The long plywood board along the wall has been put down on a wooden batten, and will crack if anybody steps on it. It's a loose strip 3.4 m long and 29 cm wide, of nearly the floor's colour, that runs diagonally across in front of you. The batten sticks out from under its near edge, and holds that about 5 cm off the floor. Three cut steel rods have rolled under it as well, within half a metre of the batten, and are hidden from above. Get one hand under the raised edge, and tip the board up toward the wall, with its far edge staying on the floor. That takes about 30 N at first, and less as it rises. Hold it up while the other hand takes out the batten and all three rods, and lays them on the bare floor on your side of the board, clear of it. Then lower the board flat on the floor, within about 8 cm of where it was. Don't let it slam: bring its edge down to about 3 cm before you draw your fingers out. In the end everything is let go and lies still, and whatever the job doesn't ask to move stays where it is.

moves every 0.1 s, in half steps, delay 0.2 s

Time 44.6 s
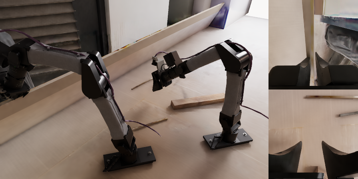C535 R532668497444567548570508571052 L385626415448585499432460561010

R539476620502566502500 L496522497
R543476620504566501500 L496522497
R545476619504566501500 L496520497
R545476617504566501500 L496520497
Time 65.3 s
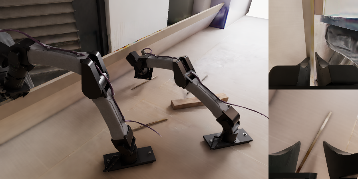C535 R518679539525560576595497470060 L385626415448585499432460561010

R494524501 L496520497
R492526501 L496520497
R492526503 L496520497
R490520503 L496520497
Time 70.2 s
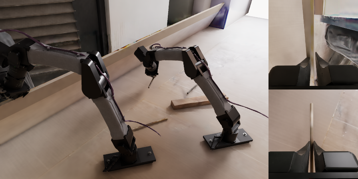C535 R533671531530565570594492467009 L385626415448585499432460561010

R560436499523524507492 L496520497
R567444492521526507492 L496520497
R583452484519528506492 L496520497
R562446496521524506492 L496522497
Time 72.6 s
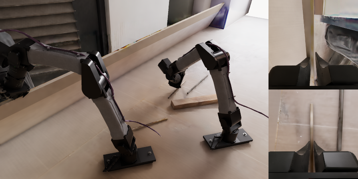C535 R569683521547562564581499442009 L385626415448585499432460561010

R512496499 L496520497
R512496499 L496520497
R510496499 L496520497
R510496499 L496520497
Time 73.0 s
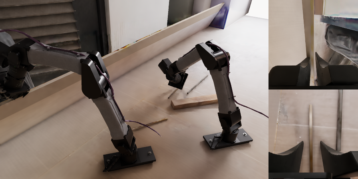C535 R570683521547561564581499441044 L385626415448585499432460561010

R508496499 L496520497
R506496497 L496520497
R504496498 L496520497
R502496500 L496520497
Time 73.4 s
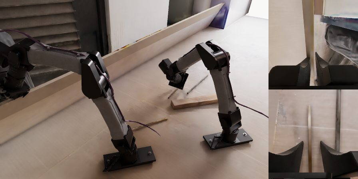C535 R571683521549560563580498440044 L385626415448585499432460561010

L496520497
L496520497
R498496500 L496520497
R498496500 L496520497
R498496500 L496520497
R496496500 L496520497
R496496500 L496520497
R496496502 L496520497
R496496502 L496520497
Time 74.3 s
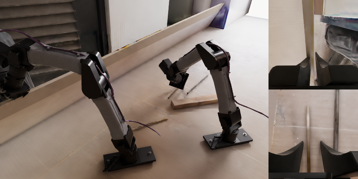C535 R571683521549560563580497440044 L385626415448585499432460561010

R496498502 L496520497
R495468507 L508528487504498501490
R493438511 L519536475509498507490
R489412522504500503500 L532544468513498510490
R478392537511500507516 L538548465515498508490
R479388539513500508516 L540550465515500510490
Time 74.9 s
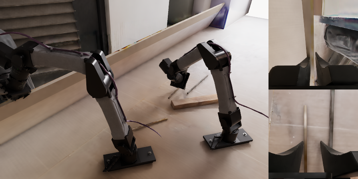C535 R573680519551561560580492440044 L386626414444583501434455560010

R482394536511500507509 L538550467515500510490
R486396532509500505500 L538552467517500510490
R486396532509500505500 L537552469518500512490
R484396532509500507500 L537552469516500512490
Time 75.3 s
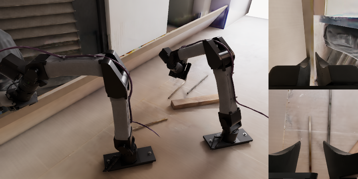C535 R571665522551561561580494440059 L392631409437577507439444556010

R487422528511500507500 L540558467518500514490
R489452522509498507500 L544564464520500518490
R494478513504498503500 L548570464523500519490
R494484513 L548572466525502519490
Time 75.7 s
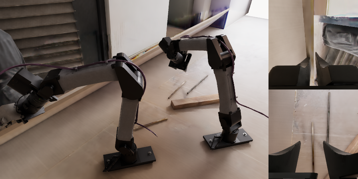C535 R570653524550560562579496439059 L397635404430570513444435551010

R494484513 L544570468523502519490
R492484513 L541564473523502523490
R493488511 L539560475521500522490
R495494507 L540560477519500520490
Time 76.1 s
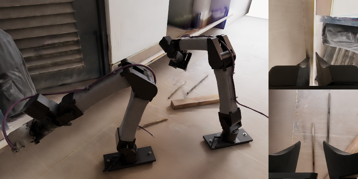C535 R570652525550560563580497440059 L404648397421557522454420540011

L536554481516500516490
L534552484514502514490
R500504500 L531548488514502512490
R500506500 L529546488514502512490
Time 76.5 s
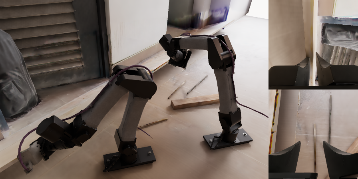C535 R569650526549560564580498440059 L409659393415545526464412532013

R500506500 L527542491512502513490
R500506500 L527540493511502511490
R500504500 L525536493509502509490
R500506500 L524532495509500507490
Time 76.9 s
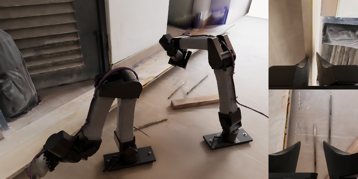C535 R569650526549560564580499440059 L411667391412538529469409527015

R500504500 L522518497507500505490
R500504500 L520514498
R500504500 L520510498
R500504500 L520512498
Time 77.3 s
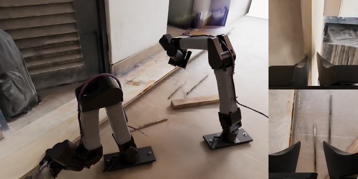C535 R569650526549560564580499440059 L412674390411534530473407524017

R500504500 L520506498
R500504500 L520506498
R500504500 L520508498
R500504500 L520510498
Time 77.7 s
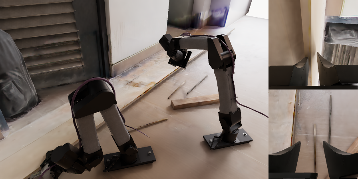C535 R569650526549560564580498440059 L413677389411533531473406523018

L520510498
L520504498
L520498498
L518492500
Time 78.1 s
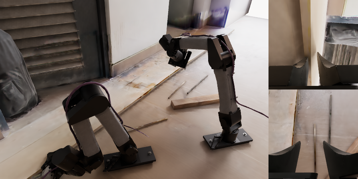C535 R569650526549560563580498440059 L413679389411533531474406523020

L518490500
L518490500
L518490500
L518490500
L516492502
L511490505
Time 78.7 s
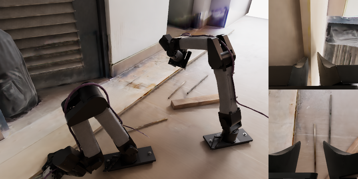C535 R569650526549560563580498440059 L413680389411533531473406523020

L507490507
L505490507
L503492510504504501490
L501494510504506501490
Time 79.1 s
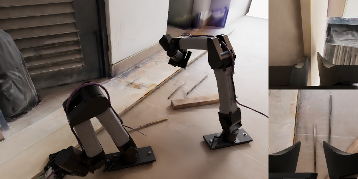C535 R569650526549560563580498440059 L415680388410533528473407523020

L501496510504506501490
L501494510504506501490
L501496510504504501490
L501496508504504501490
L501496508504504501490
L501496508502504502490
L501496508
L501498506
L503498506
L502500504
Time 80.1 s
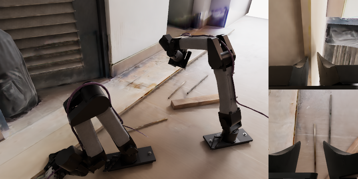C535 R569650526549560563580498440059 L415679388410532528473406523019

L500502504
L500502504
L500502504
L502502504
L500502504
L500502504
L500502504
L502502504
L500508502495502493514
L500514500490502487508
L496506500484502482516
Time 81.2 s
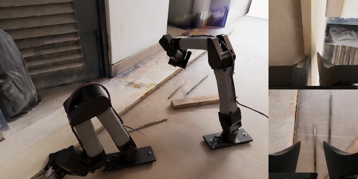C535 R569650526549560563580498440059 L415679388410532528474406522019

L500500500500500500505
L500500500500500500500
L504516500507498495500
L503520494505498493500
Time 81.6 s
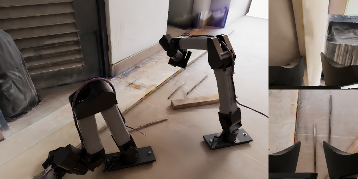C535 R569650526549560563580498440059 L416679389411535530472407525039

L503520496503498494500
L503520496503498492507
L503520496503498490500
L503518494503498492500
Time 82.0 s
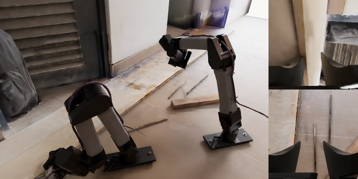C535 R569650526549560563580498440059 L416679389411533531473407524040

L501514496494496485514
L501510496487494477500
L501510494476492471496
L503520492470490467488
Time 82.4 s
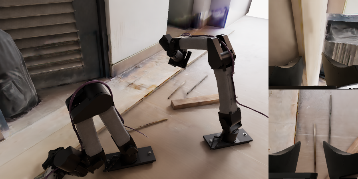C535 R569650526549560563580498440059 L416678389412535533472407523049

L501514490468492472495
L497508488469496476500
L500506484471496477505
L504506479471496477500
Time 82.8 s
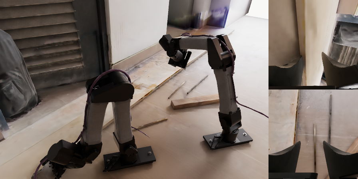C535 R569650526549560563580498440059 L417679390419552528457416531046

L509506471474496481505
L512504464474494485500
L515504456479494491500
L520504449481492492500
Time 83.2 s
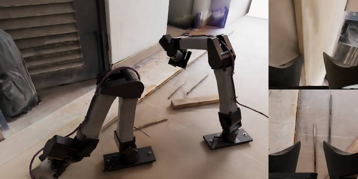C535 R569650526549560563580498440059 L418679390425561526450422538052

L525504443483492494500
L529502438481492496500
L542512432481492492500
L555532425478490485500
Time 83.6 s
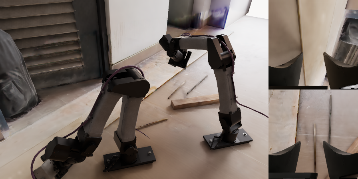C535 R569650526549560563580498440059 L422677388426562526450423539055

L557514424476490483509
L554490427474492485509
L540456433470494488506
L530438436468494488500
